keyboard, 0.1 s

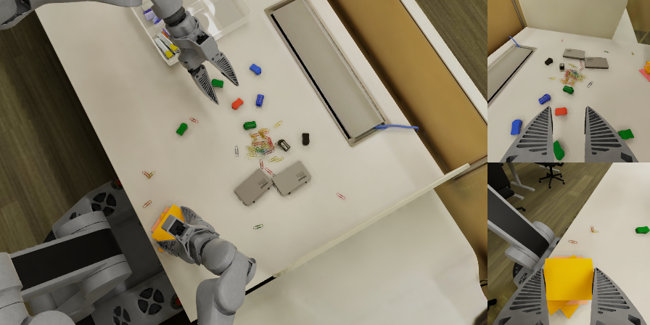R -181 1272 144, -47 82 31, 55 -1 84, 96. L -49 1235 509, 45 77 -45, -71 0 -71, 66. Camera 1330, 0 97 24, 100 0 0

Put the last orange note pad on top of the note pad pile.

R> f1 s1 x10 L> d1 f4 w1
